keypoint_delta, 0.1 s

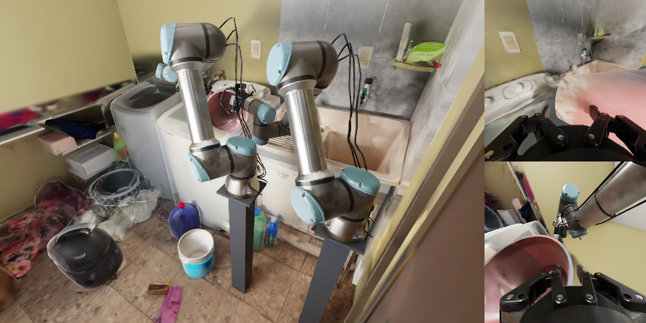R -55 359 1161, -52 -4 85, 28 -95 13, 40. L -170 411 1348, 84 45 30, 30 8 -95, 87. Camera 1442, 0 56 83, 100 0 0

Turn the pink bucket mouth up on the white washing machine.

R501500504501498501499506500 L500500500501500496499500504
